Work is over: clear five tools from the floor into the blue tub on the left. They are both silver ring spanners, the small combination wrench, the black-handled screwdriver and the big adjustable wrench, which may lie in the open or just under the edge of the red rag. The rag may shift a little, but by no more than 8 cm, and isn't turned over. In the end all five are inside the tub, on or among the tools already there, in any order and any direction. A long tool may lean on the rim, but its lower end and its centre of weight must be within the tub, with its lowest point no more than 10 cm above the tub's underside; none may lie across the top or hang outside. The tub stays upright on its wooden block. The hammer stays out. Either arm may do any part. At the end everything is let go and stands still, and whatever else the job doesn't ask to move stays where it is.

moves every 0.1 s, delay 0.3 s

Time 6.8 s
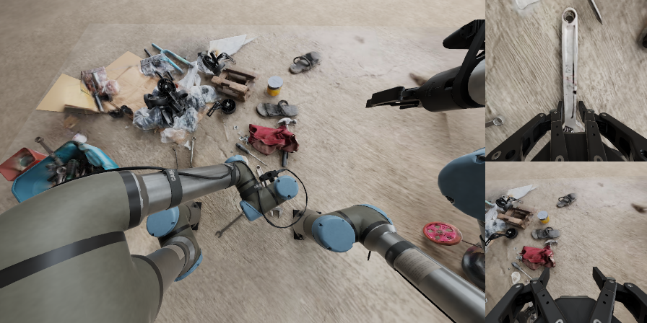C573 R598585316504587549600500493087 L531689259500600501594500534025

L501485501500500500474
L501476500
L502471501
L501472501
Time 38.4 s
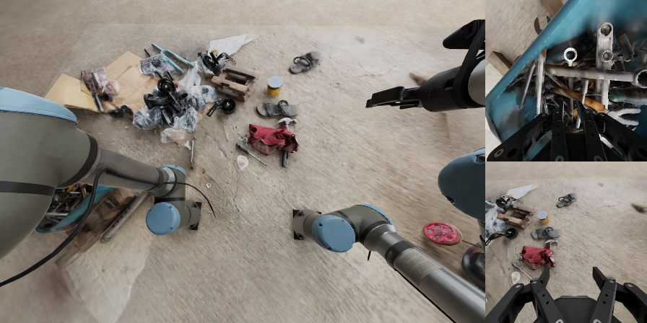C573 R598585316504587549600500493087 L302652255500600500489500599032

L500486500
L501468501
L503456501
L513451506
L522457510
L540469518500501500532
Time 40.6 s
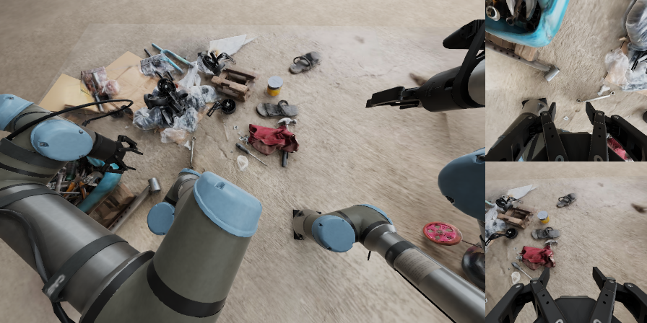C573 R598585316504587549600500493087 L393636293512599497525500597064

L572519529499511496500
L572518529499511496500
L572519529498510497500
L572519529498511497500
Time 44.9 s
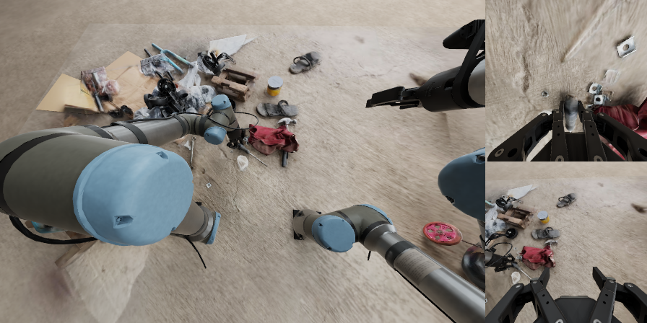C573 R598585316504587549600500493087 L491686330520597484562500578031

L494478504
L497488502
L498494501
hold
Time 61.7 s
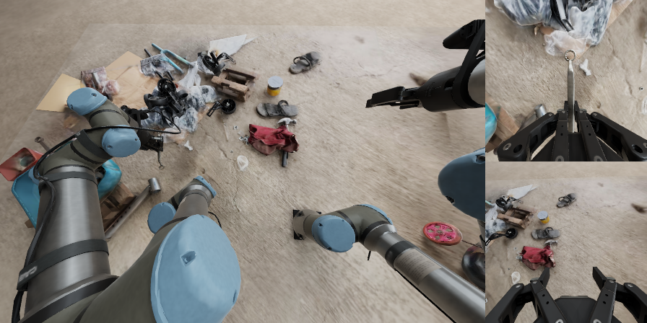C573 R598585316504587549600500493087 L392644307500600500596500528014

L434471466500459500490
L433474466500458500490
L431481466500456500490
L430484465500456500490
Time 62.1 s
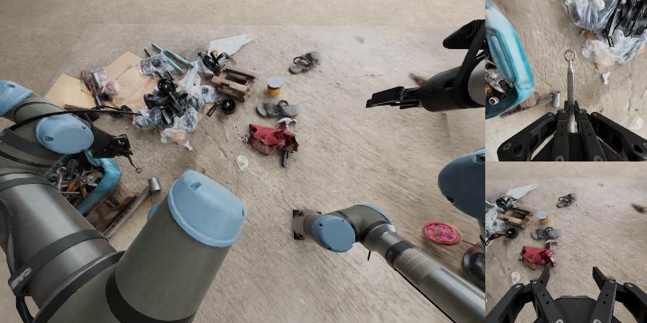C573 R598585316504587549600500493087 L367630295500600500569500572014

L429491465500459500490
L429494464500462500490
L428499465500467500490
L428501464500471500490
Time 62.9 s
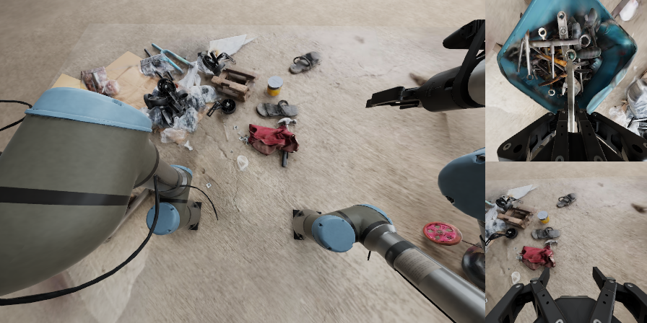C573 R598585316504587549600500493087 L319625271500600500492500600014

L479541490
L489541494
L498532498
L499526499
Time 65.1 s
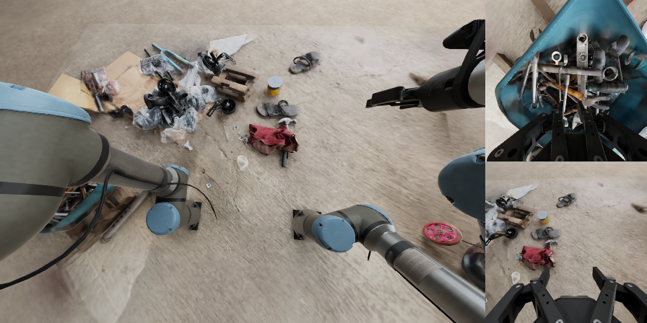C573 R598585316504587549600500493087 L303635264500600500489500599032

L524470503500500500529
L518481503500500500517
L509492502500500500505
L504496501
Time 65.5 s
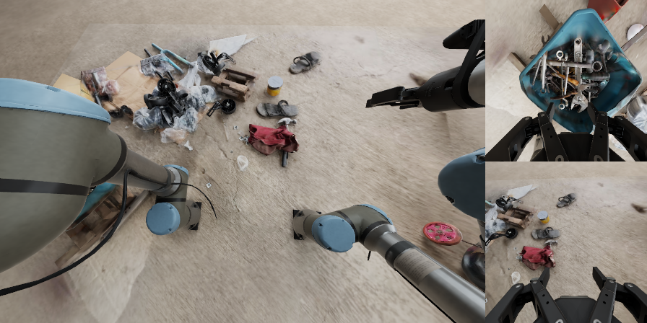C573 R598585316504587549600500493087 L311617264500600500489500599085

hold
hold
hold
hold
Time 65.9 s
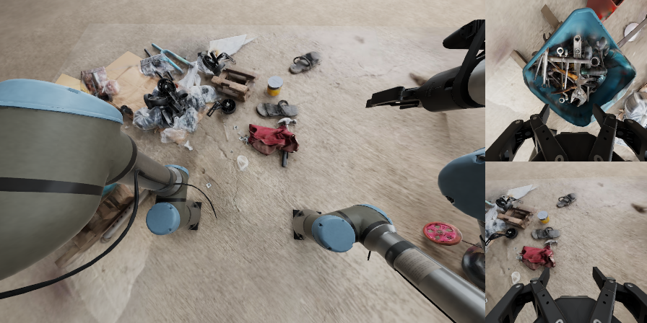C573 R598585316504587549600500493087 L313615264500600500489500599087

hold
hold
hold
hold
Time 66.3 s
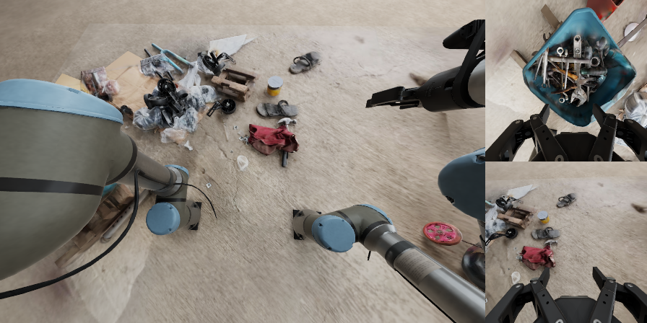C573 R598585316504587549600500493087 L313615264500600500489500599087

hold
hold
hold
hold
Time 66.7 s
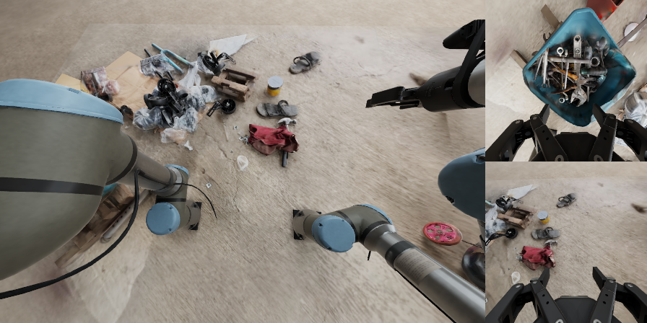C573 R598585316504587549600500493087 L313615264500600500489500599087

hold
hold
hold
hold
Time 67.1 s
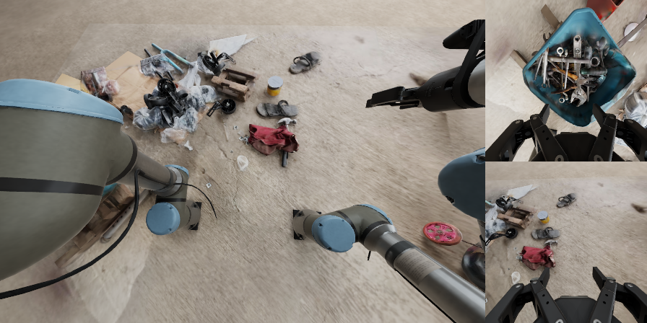C573 R598585316504587549600500493087 L313615265500600500489500599087

done
